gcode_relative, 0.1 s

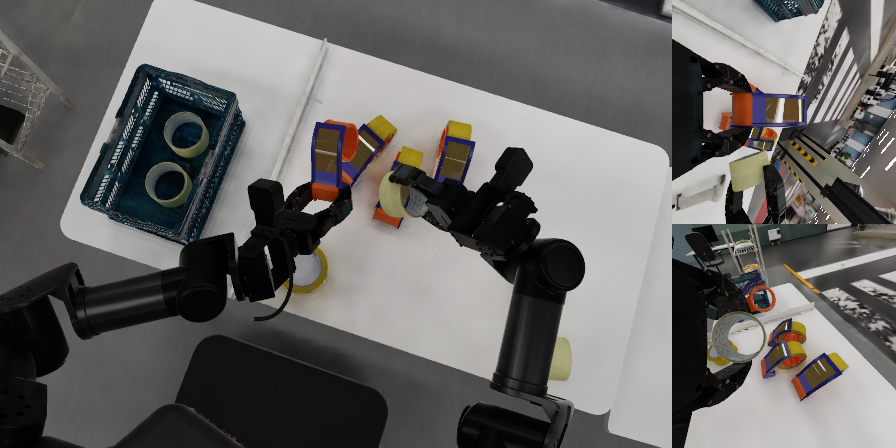R 530 -133 208, 22 58 -79, -32 -72 -62, 85. L 500 -2 176, 80 -26 -54, -1 -90 43, 60. Camera 235 -78 1293, 18 4 -98, 30 -96 1

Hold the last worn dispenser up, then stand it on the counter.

T1 G91 G1 X-12.8 Y-2.9 Z-8.3 A-5.6 B-2.9 C4.9 S43.7
T2 G91 G1 X5.3 Y11.6 Z2.4 A0.3 B0.9 C0.2 S19.1
